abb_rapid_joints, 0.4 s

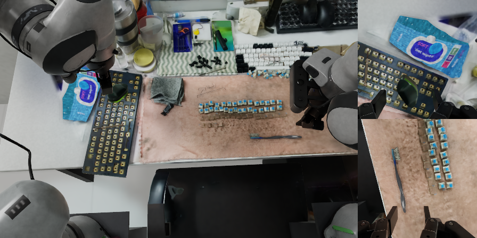R joints 34 -8 -17 -170 -2 164 -61, 308 -251 116, 2 4 -100, 98 -19 1, 43. L joints 52 10 -60 -148 40 149 -150, 437 300 134, 7 18 -98, 96 26 11, 72. Camera 49 96 811, 35 -1 -94, -4 -100 -1
T_ROB_R: MoveAbsJ [34.1,-8.3,-17.1,-170.4,-1.8,163.6,-60.9], vmax, fine, tool0;
T_ROB_R: g_MoveTo 42.6;
T_ROB_L: MoveAbsJ [52.1,10.2,-60.4,-147.6,40.3,148.6,-150.0], vmax, fine, tool0;
T_ROB_L: g_MoveTo 72.2;

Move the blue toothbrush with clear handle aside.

T_ROB_R: MoveAbsJ [37.0,8.3,-6.0,-169.1,16.1,176.9,-72.7], vmax, fine, tool0;
T_ROB_R: g_MoveTo 43.2;
T_ROB_L: MoveAbsJ [21.8,17.8,-30.5,-143.9,39.4,154.1,-165.5], vmax, fine, tool0;
T_ROB_L: g_MoveTo 72.1;
